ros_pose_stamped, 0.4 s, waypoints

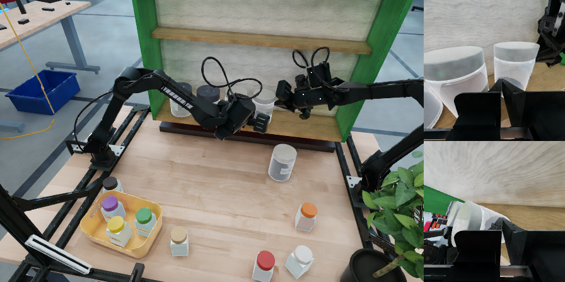R 239 -148 198, 44 73 -53, 30 -67 -67, 0. L 187 -52 189, 90 -36 -23, -37 -93 -1, 0. Camera -593 -34 717, 74 11 -66, 16 -99 1
right_pose: {position: {x: 0.2389, y: -0.1483, z: 0.1975}, orientation: {x: -0.873, y: -0.048, z: -0.274, w: 0.401}}
right_gripper: {position: 0.0000}
left_pose: {position: {x: 0.1870, y: -0.0518, z: 0.1891}, orientation: {x: 0.769, y: -0.154, z: 0.610, w: 0.112}}
left_gripper: {position: 0.0000}

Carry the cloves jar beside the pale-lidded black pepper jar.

right_pose: {position: {x: 0.1929, y: -0.1924, z: 0.2043}, orientation: {x: -0.898, y: -0.140, z: -0.351, w: 0.227}}
left_pose: {position: {x: 0.1505, y: -0.0627, z: 0.1836}, orientation: {x: 0.811, y: -0.066, z: 0.538, w: 0.219}}
